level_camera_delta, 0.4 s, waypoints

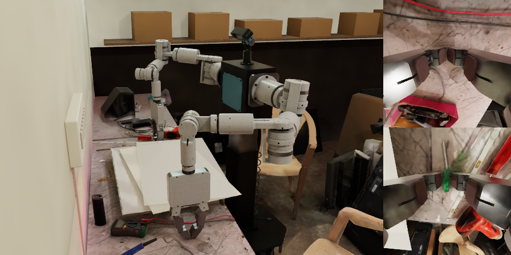R -209 868 2061, 0 100 0, -34 0 94, 38. L -8 872 1151, 0 100 0, 97 -1 25, 15. Base. Camera 876, 0 34 94, 100 0 0

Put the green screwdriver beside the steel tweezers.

R499500500500500500490 L500500500500500500501 B500500499
